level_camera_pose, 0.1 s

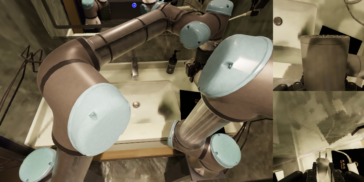R 479 256 603, 31 95 7, -22 14 -96, 26. L 301 501 450, 11 99 -11, 98 -9 20, 66. Camera 777, 1 80 60, 100 -1 0
R620564401531595507478514404026 L575625363511599489598491520066

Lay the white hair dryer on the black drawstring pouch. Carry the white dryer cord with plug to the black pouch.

R620566400533594509471519406000 L574631360510599489598493519026
